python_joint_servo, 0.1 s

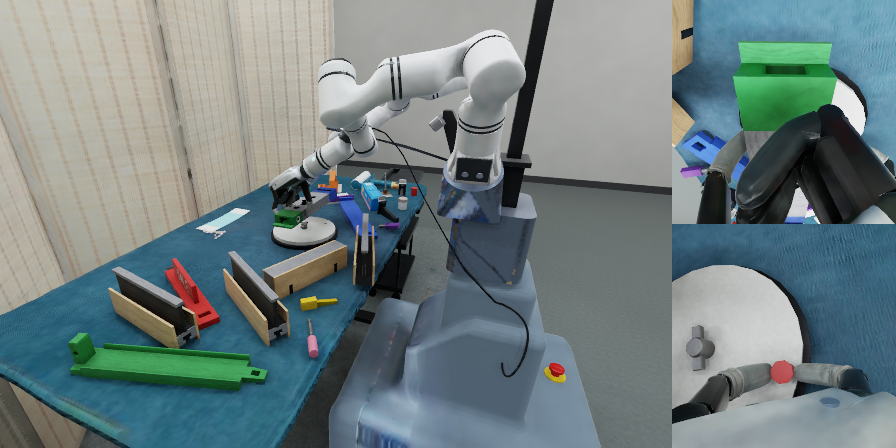R joints 91 -111 1 -26 58 20 -71, 562 -36 36, -11 51 -85, 98 -7 -16, 18, tips -2 96 119, -15 113 148, -15 87 76, -34 79 72, -51 80 66. L joints -74 -90 -28 -94 -15 68 76, 460 72 116, -7 -27 -96, 100 -7 -5, 64, tips 5 81 136, 19 137 152, 21 87 84, 37 78 73, 54 80 67. Camera 1 906 486, 34 -85 -40, -93 -37 -1
right.servo_j([1.584, -1.938, 0.025, -0.459, 1.012, 0.349, -1.237])
right.gripper.move(0.018)
right.move_thumb(-0.002, 0.096, 0.119)
right.move_index(-0.015, 0.113, 0.148)
right.move_middle(-0.015, 0.087, 0.076)
right.move_ring(-0.034, 0.079, 0.072)
right.move_little(-0.051, 0.080, 0.066)
left.servo_j([-1.296, -1.575, -0.490, -1.643, -0.262, 1.183, 1.328])
left.gripper.move(0.064)
left.move_thumb(0.005, 0.081, 0.136)
left.move_index(0.019, 0.137, 0.152)
left.move_middle(0.021, 0.087, 0.084)
left.move_ring(0.037, 0.078, 0.073)
left.move_little(0.054, 0.080, 0.067)

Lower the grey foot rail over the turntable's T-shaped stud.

right.gripper.move(0.000)
right.move_thumb(-0.002, 0.097, 0.118)
right.move_index(-0.015, 0.112, 0.148)
left.servo_j([-1.412, -1.756, -0.517, -1.457, -0.295, 1.333, 1.296])
left.gripper.move(0.018)
left.move_index(0.019, 0.136, 0.152)
